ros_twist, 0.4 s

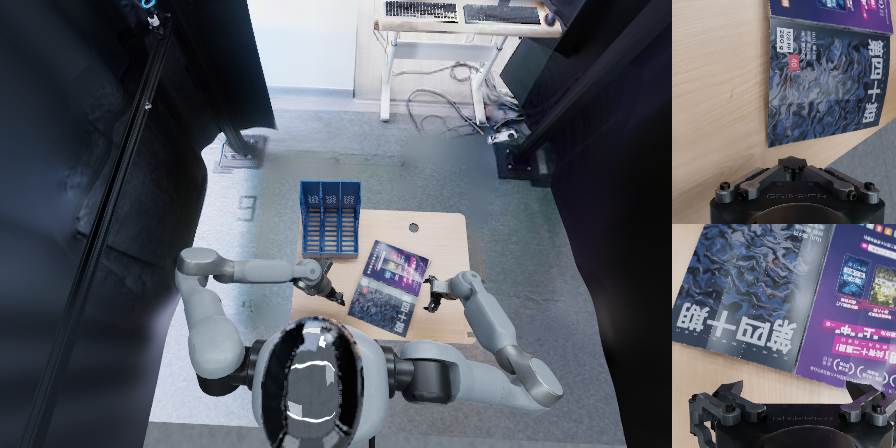R 264 -384 69, 3 27 -96, 100 -5 1, 102. L 206 -53 110, -23 -46 -86, -29 -81 51, 0. Camera 44 -26 1456, 35 2 -94, 5 -100 0

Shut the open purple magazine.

right_twist: {linear: {x: 0.126, y: 0.042, z: 0.025}, angular: {x: -0.06, y: -0.04, z: 0.69}}
right_gripper: {position: 0.102}
left_twist: {linear: {x: -0.051, y: -0.090, z: -0.030}, angular: {x: -0.04, y: 0.08, z: -0.03}}
left_gripper: {position: 0.000}
